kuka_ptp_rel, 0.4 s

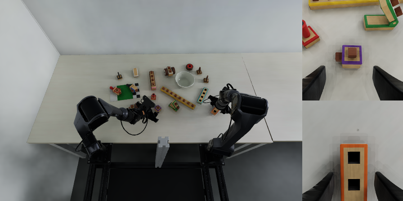R joints -9 101 -39 -19 22 49, 280 -394 28, 18 -17 -97, -70 -71 0, 51. L joints -54 102 -32 -17 -21 10, 249 15 53, 49 -49 -72, -70 -71 0, 62. Camera -170 16 934, 48 1 -88, 2 -100 0

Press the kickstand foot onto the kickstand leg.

R: PTP_REL {A1 0.11, A2 -0.11, A3 0.37, A4 -0.86, A5 -0.53, A6 0.90}
R: GRIP(11.1)
L: GRIP(62.5)
